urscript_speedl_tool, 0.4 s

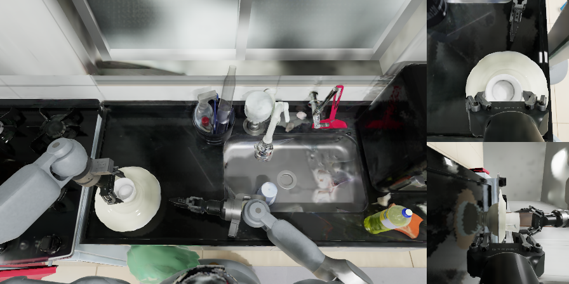R -155 1055 250, -99 7 15, -7 -100 1, 45. L -321 1007 281, 24 97 0, 2 0 -100, 82. Camera 1132, -1 91 42, 100 1 0

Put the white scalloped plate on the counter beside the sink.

speedl(in_tool([0.000, 0.000, 0.000, 0.00, 0.00, 0.00]), a=5) # right
rq_move(144) # right
speedl(in_tool([0.002, -0.001, -0.001, 0.00, 0.00, 0.00]), a=5) # left
rq_move(152) # left
